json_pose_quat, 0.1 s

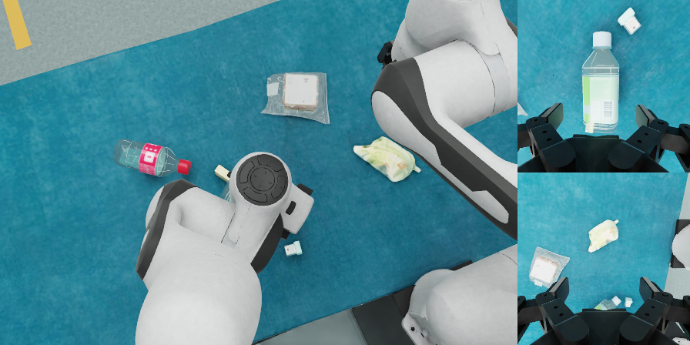R 321 -246 301, -4 1 -100, -100 0 4, 85. L 319 13 115, 18 -2 -98, -60 79 -13, 85. Camera 60 100 1191, 27 -10 -96, -39 -92 -1
{"right": {"position": [0.321, -0.246, 0.301], "rotation": [0.010, 0.706, -0.708, -0.016], "gripper": 0.085}, "left": {"position": [0.319, 0.013, 0.115], "rotation": [0.083, -0.321, 0.943, -0.038], "gripper": 0.085}}

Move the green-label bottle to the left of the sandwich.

{"left": {"position": [0.319, 0.010, 0.111], "rotation": [0.081, -0.323, 0.942, -0.038]}}
